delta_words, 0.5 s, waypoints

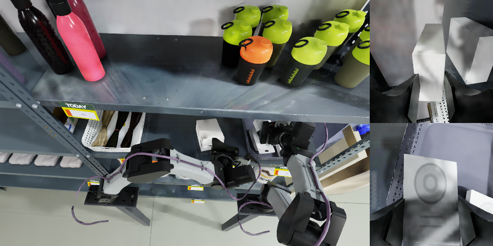R 362 716 442, -14 48 87, 99 0 16, 67. L 128 708 385, 10 18 98, 3 98 -18, 34. Camera 820, 0 83 56, 100 0 0

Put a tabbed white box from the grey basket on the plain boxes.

R right 0 tipaway 0 close 41 L right 8 down 13 away 4 tipnear 1 ccw 1 tipleft 1 close 34
